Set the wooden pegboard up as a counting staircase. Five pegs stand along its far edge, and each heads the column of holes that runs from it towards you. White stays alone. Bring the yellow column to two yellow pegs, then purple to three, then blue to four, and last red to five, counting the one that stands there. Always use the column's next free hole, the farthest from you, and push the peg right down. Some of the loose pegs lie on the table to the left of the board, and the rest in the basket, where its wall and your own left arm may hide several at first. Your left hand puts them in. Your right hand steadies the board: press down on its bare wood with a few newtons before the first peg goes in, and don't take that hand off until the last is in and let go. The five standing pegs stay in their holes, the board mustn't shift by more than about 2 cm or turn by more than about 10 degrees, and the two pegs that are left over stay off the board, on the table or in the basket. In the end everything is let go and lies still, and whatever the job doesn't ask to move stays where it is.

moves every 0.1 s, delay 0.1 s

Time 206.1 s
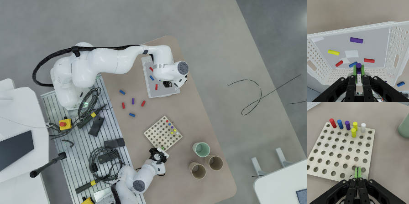C582 R516854222539576551579500439000e452725140 L515837330480597510506512401012e414738325

R499503499 L499491473505501490490
R499503499 L500495484503501494490
R499503499 L499496481503501494490
R499503499 L502496476503502492490
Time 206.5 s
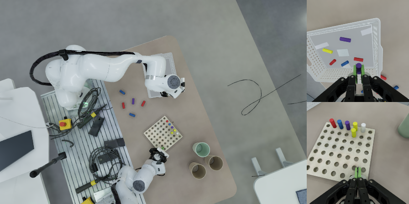C582 R516854222539576551579500439000e452725140 L515834322490598516506516402012e407732320

R499503499 L501493463505503489490
R499503499 L498494479503501494490
R499503499 L500497484502501494490
R499503499 L503498478503502492490
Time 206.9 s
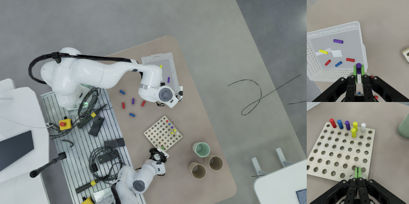C582 R516854222539576551579500439000e452725140 L516832311502598521505521402012e400729315

R499503499 L500496462504504489490
R499503499 L498494463504503489490
R499503499 L501496470503503488490
R499503499 L502498472503503489490
